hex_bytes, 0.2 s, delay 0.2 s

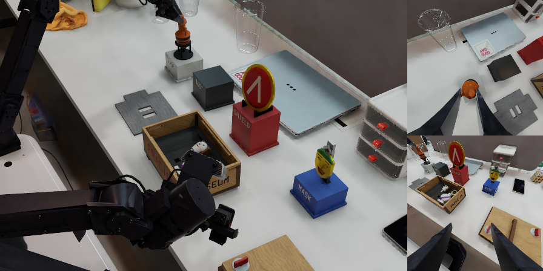R 10 691 606, 44 53 73, 85 1 -52, 68. L -67 709 1309, 64 77 2, 7 -3 -100, 28. Camera 890, 0 66 75, 100 0 0

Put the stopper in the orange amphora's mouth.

7FF7CD84282D74591435E81E81377C7F67FC803ABB
